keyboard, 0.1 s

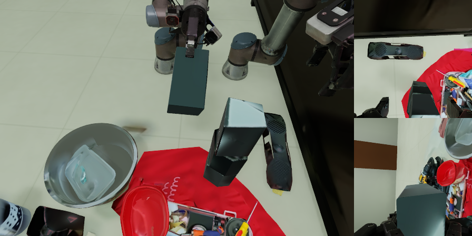R 36 355 462, -11 32 -94, 2 95 32, 64. L 293 280 306, 0 100 0, -15 0 -99, 87. Camera 781, 0 80 59, 100 0 0

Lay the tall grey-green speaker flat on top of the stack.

R> d7 r6 s6 k2 x40
